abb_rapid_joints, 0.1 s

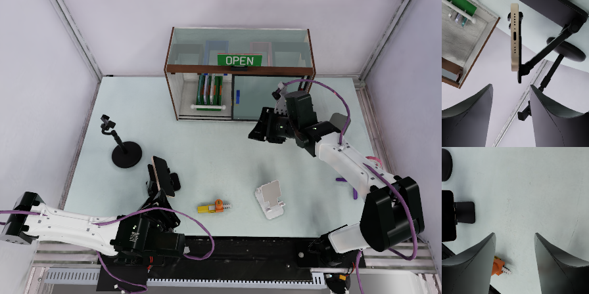R joints 22 83 61 -19 -21 28, 330 -83 184, 52 60 -60, 26 -79 -56, 40. L joints -95 45 27 -68 -52 54, 143 217 133, 78 -11 -61, -29 81 -52, 39. Camera -169 6 955, 51 2 -86, 2 -100 -2
T_ROB_R: MoveAbsJ [22.5,83.0,61.5,-18.6,-20.8,28.3], vmax, fine, tool0;
T_ROB_R: g_MoveTo 40.1;
T_ROB_L: MoveAbsJ [-95.4,45.5,27.2,-68.0,-51.7,54.1], vmax, fine, tool0;
T_ROB_L: g_MoveTo 38.8;

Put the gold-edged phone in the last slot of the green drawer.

T_ROB_R: MoveAbsJ [22.3,83.3,61.4,-18.8,-21.0,27.9], vmax, fine, tool0;
T_ROB_R: g_MoveTo 39.9;
T_ROB_L: MoveAbsJ [-89.8,45.4,23.6,-58.8,-51.1,61.9], vmax, fine, tool0;
T_ROB_L: g_MoveTo 40.0;
